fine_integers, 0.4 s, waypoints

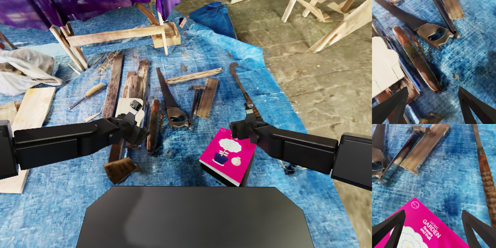R 569 -201 161, 67 17 -72, 25 -97 0, 79. L 520 197 209, 50 -34 -79, -56 -83 0, 69. Base. Camera 217 23 769, 50 0 -87, 1 -100 0
56873,-20054,16122,-28109,-3554,-11245,7909,52027,19702,20923,26837,-8280,9092,6927,0,0,0

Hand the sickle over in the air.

56879,-20053,16128,-28107,-3540,-11247,8033,52048,19727,20920,26845,-8265,9095,7008,3,-2022,0
